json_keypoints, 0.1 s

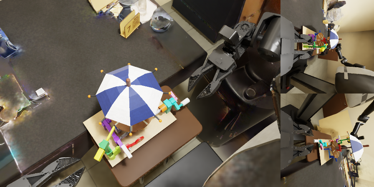R 298 -163 78, -13 87 -47, 98 4 -20, 37. L 291 266 174, 1 -97 -26, -100 -1 0, 19. Camera 134 182 787, 35 -24 -91, -58 -82 0
{"right": {"points": [314.4, -267.3, 134.0, 270.4, -163.9, 83.3, 326.4, -161.5, 71.8]}, "left": {"points": [290.1, 381.5, 205.4, 271.8, 265.4, 174.0, 310.9, 265.8, 174.1]}}

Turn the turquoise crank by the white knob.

{"right": {"points": [312.9, -248.4, 123.3, 268.9, -145.0, 72.4, 325.3, -142.7, 60.9]}, "left": {"points": [290.2, 381.5, 205.2, 271.2, 265.5, 174.0, 311.5, 265.8, 174.0]}}
